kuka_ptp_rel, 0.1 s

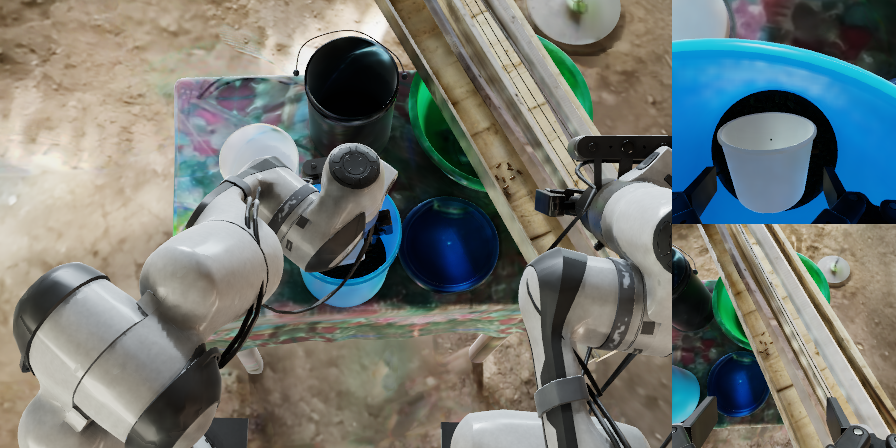R joints -4 -64 -7 -161 -2 125 -10, 346 -332 392, 48 1 -88, 2 -100 -1, 88. L joints -97 2 58 -144 -1 146 -51, 362 -10 117, 2 2 -100, 19 -98 -2, 88. Camera -75 -2 1471, 33 1 -94, 2 -100 0

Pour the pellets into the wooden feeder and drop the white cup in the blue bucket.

L: PTP_REL {A1 1.51, A2 -3.92, A3 -2.07, A4 1.61, A5 2.67, A6 -4.67, A7 -2.24}
